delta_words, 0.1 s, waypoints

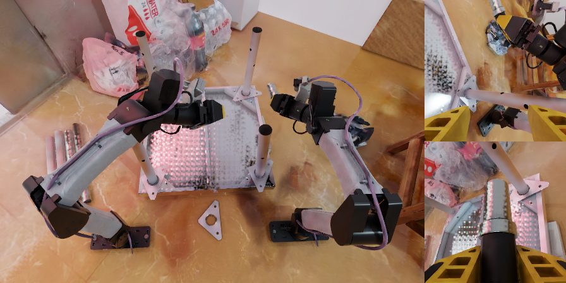R 225 627 535, -47 46 75, 81 56 16, 26. L 13 538 403, 82 49 29, 57 -77 -28, 51. Camera 900, 0 86 51, 100 0 0

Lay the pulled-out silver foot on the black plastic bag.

R right 40 down 26 near 6 tipnear 1 cw 6 tipright 5 close 26 L left 1 down 28 near 33 tipaway 3 cw 7 tipleft 6 open 1
